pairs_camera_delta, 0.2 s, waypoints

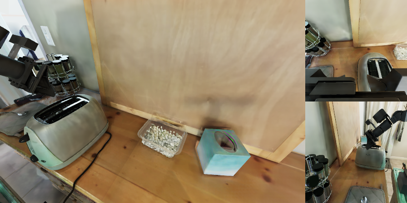R -406 -37 449, 29 20 94, 89 31 -34, 73. Camera 466, 5 -82 -57

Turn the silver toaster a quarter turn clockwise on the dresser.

position x=+5 y=+3 z=-2 rotation rx=-2.0 ry=-0.8 rz=+0.7 grip=-37
